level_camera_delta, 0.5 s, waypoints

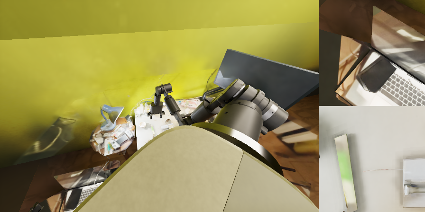R -29 781 608, -6 99 10, 98 4 19, 76. L -674 778 -7, -56 68 48, 66 0 75, 78. Base. Head -49 46. Camera 876, 0 72 70, 100 0 0

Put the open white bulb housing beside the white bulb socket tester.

R611488545491513500502 L500500500500500500500 B500500500
